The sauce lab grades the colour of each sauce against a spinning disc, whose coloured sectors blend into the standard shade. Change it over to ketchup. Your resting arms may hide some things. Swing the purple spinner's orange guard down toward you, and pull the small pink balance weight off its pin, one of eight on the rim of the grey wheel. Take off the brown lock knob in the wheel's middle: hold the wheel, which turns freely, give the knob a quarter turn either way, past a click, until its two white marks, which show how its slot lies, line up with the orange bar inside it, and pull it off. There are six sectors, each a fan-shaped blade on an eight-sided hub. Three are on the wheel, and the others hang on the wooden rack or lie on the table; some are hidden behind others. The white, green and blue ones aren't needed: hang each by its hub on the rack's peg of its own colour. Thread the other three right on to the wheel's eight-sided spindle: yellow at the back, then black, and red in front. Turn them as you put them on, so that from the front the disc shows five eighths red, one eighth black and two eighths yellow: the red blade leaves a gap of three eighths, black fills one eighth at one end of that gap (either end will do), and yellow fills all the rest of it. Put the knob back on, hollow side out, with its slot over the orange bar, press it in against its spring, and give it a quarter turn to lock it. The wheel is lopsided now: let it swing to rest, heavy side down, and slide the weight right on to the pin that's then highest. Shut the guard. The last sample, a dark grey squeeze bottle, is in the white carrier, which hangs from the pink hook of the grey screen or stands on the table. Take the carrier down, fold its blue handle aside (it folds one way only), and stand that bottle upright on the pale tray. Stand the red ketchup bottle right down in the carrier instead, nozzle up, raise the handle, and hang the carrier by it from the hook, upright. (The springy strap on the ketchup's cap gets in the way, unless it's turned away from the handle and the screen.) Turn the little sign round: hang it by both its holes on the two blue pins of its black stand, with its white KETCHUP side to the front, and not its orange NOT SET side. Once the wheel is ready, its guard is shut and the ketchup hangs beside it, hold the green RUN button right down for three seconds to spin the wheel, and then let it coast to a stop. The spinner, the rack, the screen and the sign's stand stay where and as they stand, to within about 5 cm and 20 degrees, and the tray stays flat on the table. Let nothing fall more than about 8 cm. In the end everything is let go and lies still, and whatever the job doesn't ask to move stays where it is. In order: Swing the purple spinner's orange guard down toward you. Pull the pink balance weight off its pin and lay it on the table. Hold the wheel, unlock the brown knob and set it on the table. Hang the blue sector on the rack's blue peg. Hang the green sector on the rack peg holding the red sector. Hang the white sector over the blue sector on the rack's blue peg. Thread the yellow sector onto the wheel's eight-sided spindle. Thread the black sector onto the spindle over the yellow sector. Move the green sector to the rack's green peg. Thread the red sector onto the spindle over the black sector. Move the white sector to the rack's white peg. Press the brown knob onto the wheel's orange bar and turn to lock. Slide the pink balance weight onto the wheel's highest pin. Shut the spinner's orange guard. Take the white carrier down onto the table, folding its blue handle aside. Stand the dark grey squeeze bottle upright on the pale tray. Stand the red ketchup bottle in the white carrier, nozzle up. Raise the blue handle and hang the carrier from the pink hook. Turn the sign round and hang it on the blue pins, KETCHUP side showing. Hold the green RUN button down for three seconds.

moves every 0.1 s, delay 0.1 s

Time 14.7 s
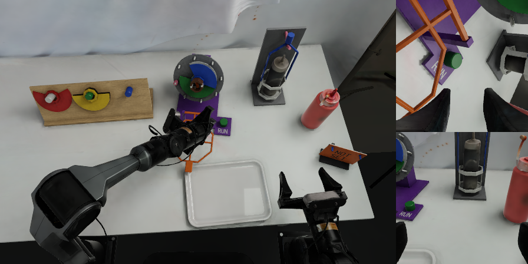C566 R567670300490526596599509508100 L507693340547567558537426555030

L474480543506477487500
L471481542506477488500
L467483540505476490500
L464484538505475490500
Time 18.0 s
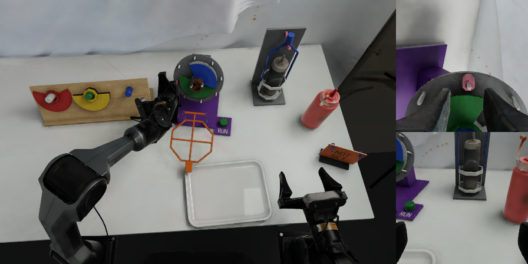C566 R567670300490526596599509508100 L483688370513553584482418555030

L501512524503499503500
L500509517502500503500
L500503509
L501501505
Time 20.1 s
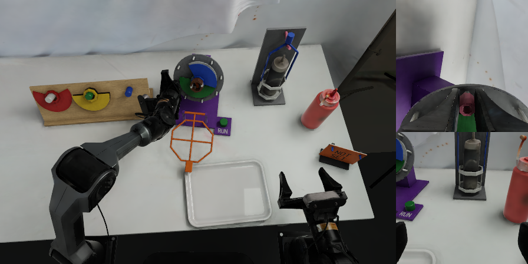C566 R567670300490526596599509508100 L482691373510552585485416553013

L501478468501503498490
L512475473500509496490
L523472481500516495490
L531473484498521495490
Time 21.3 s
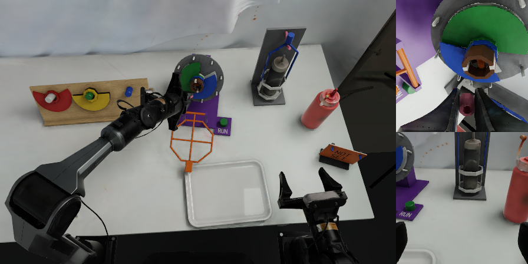C566 R567670300490526596599509508100 L493677351547567557519429568013

L481516483486512516490
L478522486486510517490
L476529489485509518490
L474535492485508519490
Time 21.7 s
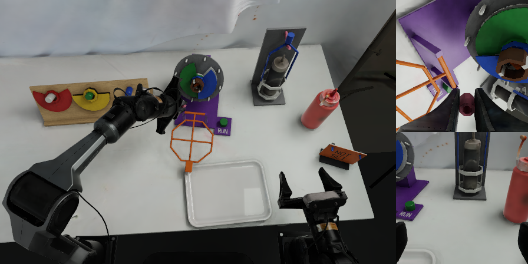C566 R567670300490526596599509508100 L486682346540582540539445573013

L473538495484507519490
L472539497485506518490
L472540498485506518490
L478530499489504513490
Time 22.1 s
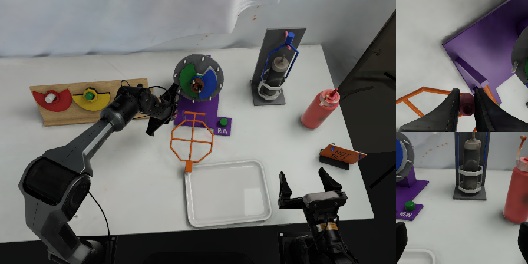C566 R567670300490526596599509508100 L475695345523595521556469577013

L477528498489504513490
L474528498488503513490
L477524498489503512490
L474525497489503512490
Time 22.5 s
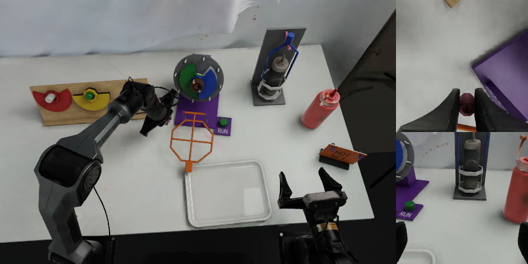C566 R567670300490526596599509508100 L469703345513599511561484578013

L474524496489503512490
L475522496489503512490
L482514496492502508490
L487512496495501505490
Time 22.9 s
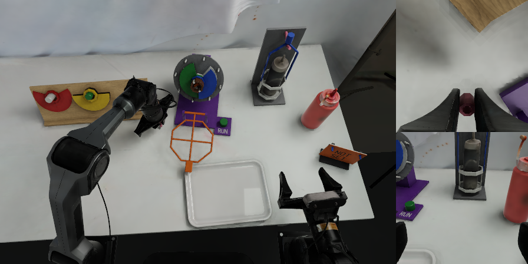C566 R567670300490526596599509508100 L462709344502600501564498577013

L491512497496501504490
L492514497497501503490
L492513498497500503490
L493511498498500502490
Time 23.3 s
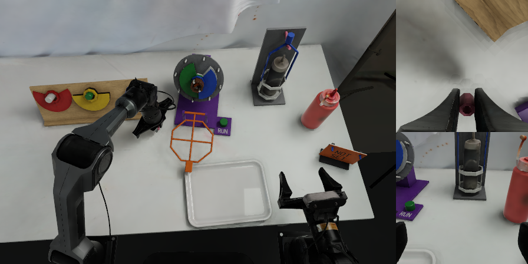C566 R567670300490526596599509508100 L461713344499600498565503576013

L493510497497500502490
L494507498
L495507498
L496507498
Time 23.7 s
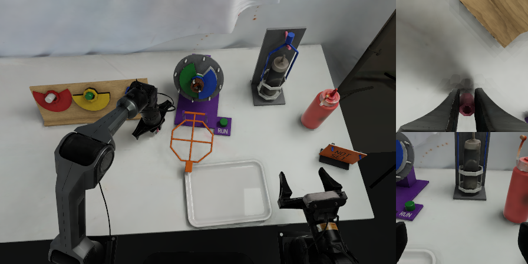C566 R567670300490526596599509508100 L459716343498600496565505576013

L497506499
L497506498
L497505498499500501522
L497503497499500501522
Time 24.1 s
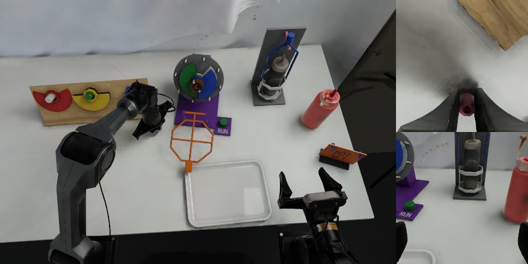C566 R567670300490526596599509508100 L459717344498600496565505576024

L497502497499500501517
L497502497
L497502497
L498501498
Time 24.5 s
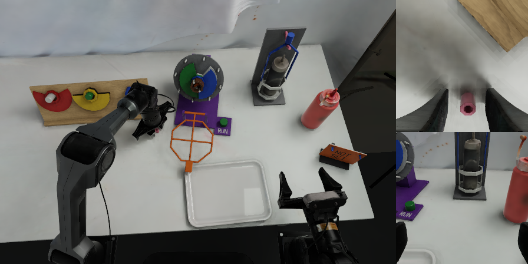C566 R567670300490526596599509508100 L459717343497600496565505576033

L498500499
hold
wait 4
R495485504495500507460 L500489500
R491470508491499513460 L500479500
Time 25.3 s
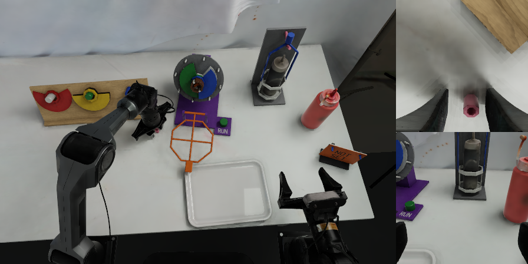C566 R567669300489527596599510508087 L459717343497600495565506576033

R487457515488499518460 L499469503504504504529
R485454520486500520464 L499461507508507508529
R484461525485500520477 L499465510512510511517
R483468528486501519491 L501472511513510511500
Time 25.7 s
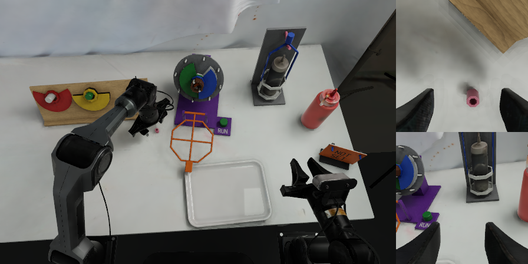C566 R564655306483537591595530506032 L457709345490599502569506572061

R486477524488501515500 L501481509511509509500
R485480526489501514500 L501483510511508509500
R486482529488501512500 L502483511512509509500
R487484528489501511500 L504483511511509508500
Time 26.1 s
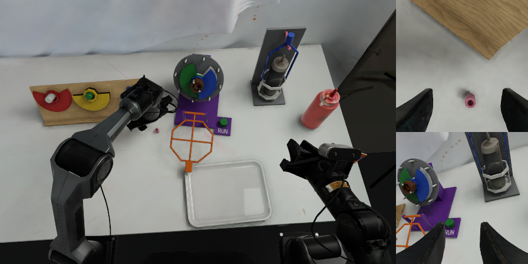C566 R559647315476545586589546500031 L455704348479597513575507566061

R485486531489501512500 L506481511512510507500
R482488534488501513500 L508479511512510507500
R482489534488500513500 L509479510512509506500
R481492535488501513500 L511478510512510506500
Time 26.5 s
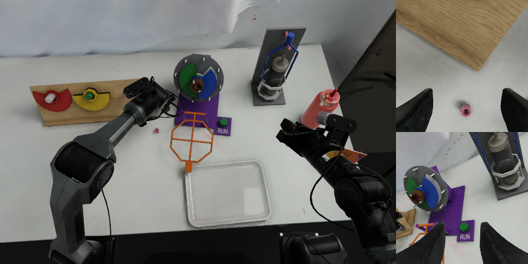C566 R555643327472552580582556492031 L455699352472592527581507558061

R480494536488500513500 L512478510513510506500
R481497537488501513500 L512479510513510506500
R479500538488501512500 L513479510513510506500
R478504539487501512500 L514479510512511506500
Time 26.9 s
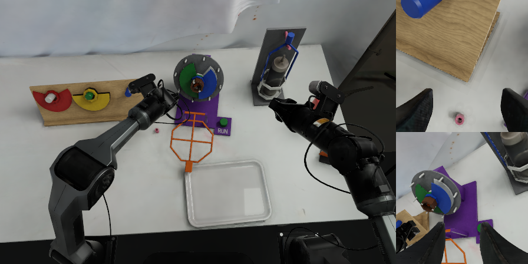C566 R550643340466559573574565482031 L457694355469586541586508550061

R478504539487501512500 L515479509512511505500
R484504526491501508500 L512484506509508503500
R483507525491501508500 L514484506509508503500
R481510528490501509500 L515483506510509503500
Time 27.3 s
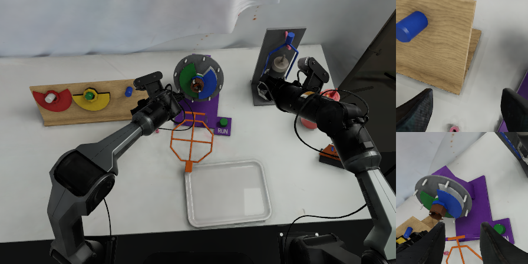C566 R545645350461563567567569473031 L459690358468580552591509542061

R479512535489501510500 L518481506511511504500
R483510525491500508500 L515484505509508502500
R483512523491500508500 L516484504509508502500
R481514525490500509500 L518484504509509502500
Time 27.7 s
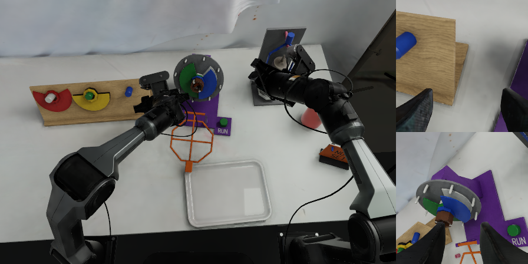C566 R540650360457566561560572465031 L463686361470573561594510534061

R478518531489501510500 L521482504510511503500
R482514522491501507500 L517485503508509502500
R482517521491501507500 L518486502508510502500
R481519522490501508500 L520486502509511502500
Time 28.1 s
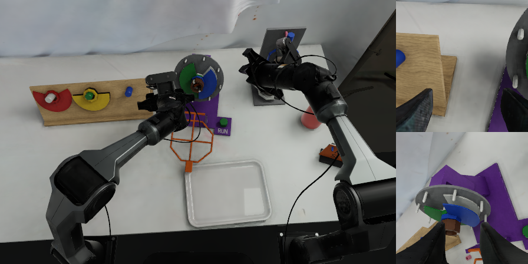C566 R535656369453569555554572456031 L467683363474567570596512525061

R478523527489501509500 L524484501510512502500
R483518518491500507500 L520486501508509501500
R482520516493500506500 L522486499507510501500
R480522518493500505500 L524486497507511501500
